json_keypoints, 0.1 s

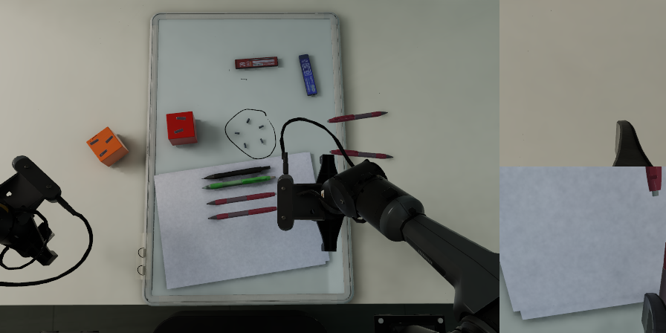R 244 -150 67, 2 10 -99, 100 -5 1, 9. L 223 324 124, -1 -1 -100, -69 -73 1, 40. Camera 164 -17 865, 19 -2 -98, -4 -100 1
{"right": {"points": [242.0, -161.8, 186.6, 229.5, -149.1, 67.1, 258.1, -150.7, 67.4]}, "left": {"points": [223.6, 324.9, 243.8, 202.1, 302.0, 124.2, 243.4, 345.6, 123.5]}}

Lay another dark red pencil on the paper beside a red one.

{"right": {"points": [233.0, -116.8, 190.0, 225.1, -109.1, 70.1, 245.1, -109.1, 70.4]}, "left": {"points": [223.7, 324.9, 244.0, 202.5, 302.2, 124.3, 243.5, 345.5, 123.6]}}
